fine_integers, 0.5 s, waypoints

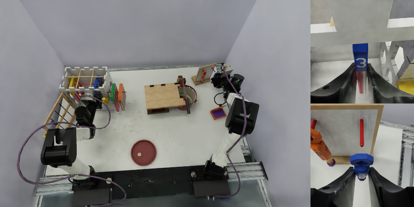R 556 -445 112, 93 23 -29, 25 -97 0, 19. L 451 286 157, 99 -13 0, -13 -99 -1, 14. Camera -99 -21 995, 49 -3 -87, -7 -100 -1
55631,-44482,11152,-23919,-2993,-17779,1867,45117,28577,15655,21599,-1526,21579,1393

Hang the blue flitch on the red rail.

56577,-44344,11469,-23914,-2997,-17792,0,45102,28972,15593,21631,-1474,21547,0
